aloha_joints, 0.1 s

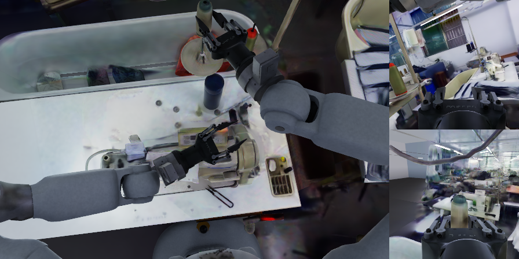R joints -135 -41 108 116 110 -6 40, 625 -42 535, 90 41 -17, 42 -91 0, 35. L joints 148 41 -78 -126 -56 -21 -21, 388 -112 344, 37 -93 -6, -89 -34 -31, 54. Camera 179 35 1170, 27 -3 -96, -12 -99 0
[2.589, 0.722, -1.360, -2.204, -0.973, -0.372, -0.374, 0.54, -2.356, -0.720, 1.883, 2.025, 1.923, -0.110, 0.690, 0.34]

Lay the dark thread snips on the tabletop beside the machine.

[2.596, 0.694, -1.332, -2.206, -0.880, -0.392, -0.314, 0.54, -2.407, -0.722, 1.849, 2.039, 1.870, -0.062, 0.694, 0.00]
